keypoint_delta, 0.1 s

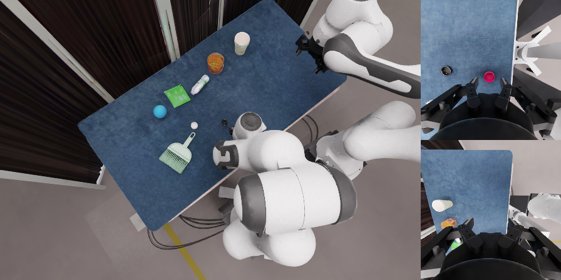R 361 829 496, 0 100 1, 62 1 -79, 85. L 135 1098 246, 0 100 -1, 59 -1 -81, 56. Camera 1144, 1 97 24, 100 -1 0

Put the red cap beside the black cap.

L499511501498500504503500497
